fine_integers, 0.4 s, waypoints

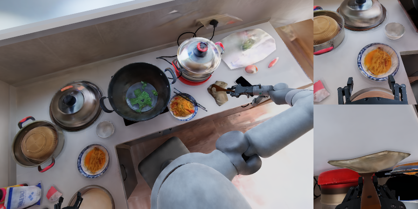R 191 -594 58, 66 41 -63, -49 87 5, 21. L 257 425 205, 74 -32 -58, -38 -92 2, 70. Camera 176 13 931, 25 -19 -95, -61 -79 0
19096,-59433,5764,-5503,22067,3312,2052,25705,42500,20507,25854,-4972,13162,7040

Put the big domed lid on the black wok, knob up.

19024,-59444,5492,-5463,22090,3408,4396,25706,42500,20507,25854,-4972,13162,7040
